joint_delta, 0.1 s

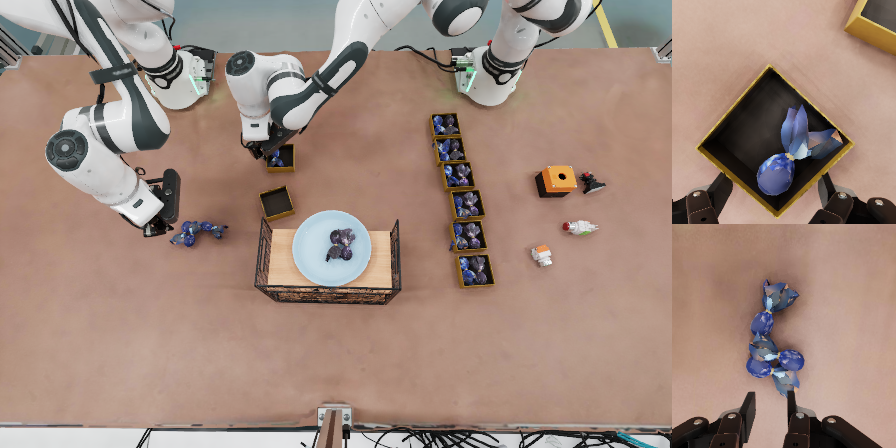R joints 6 10 5 -132 -2 142 -84, 513 -428 117, 0 0 -100, 99 12 0, 30. L joints -65 57 -11 -70 11 125 -122, 236 -185 20, 0 1 -100, 70 -71 -1, 75. Camera 825 29 934, -35 -2 -94, 0 100 -2

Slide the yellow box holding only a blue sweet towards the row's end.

R500500500500500500500499 L545408496332501581527499
